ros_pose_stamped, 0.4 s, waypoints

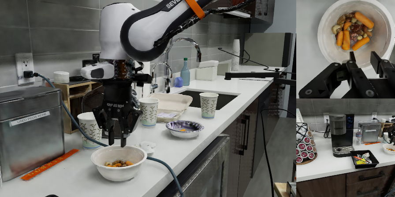R 581 -37 106, 2 2 -100, -98 19 -2, 32. Camera 380 620 372, 17 -96 -21, -98 -18 0
pose: {position: {x: 0.5810, y: -0.0367, z: 0.1057}, orientation: {x: -0.636, y: 0.772, z: 0.000, w: 0.013}}
gripper: {position: 0.0322}

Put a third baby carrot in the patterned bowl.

pose: {position: {x: 0.5913, y: -0.0295, z: 0.1032}, orientation: {x: -0.633, y: 0.774, z: 0.003, w: 0.000}}
gripper: {position: 0.0319}
